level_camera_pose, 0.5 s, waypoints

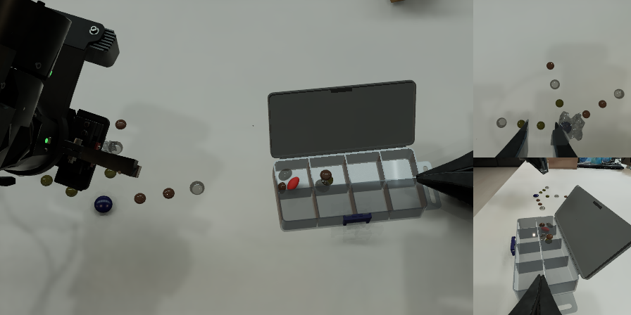R 180 665 351, -97 22 8, 8 0 100, 0. L -140 624 362, 16 89 43, 93 0 -36, 23. Camera 695, 0 87 49, 100 0 0
R545666338403522508508500600000 L465656340516589543593500464023

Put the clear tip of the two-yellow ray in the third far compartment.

R546669337404528506507501600000 L449663340515589543595500468023
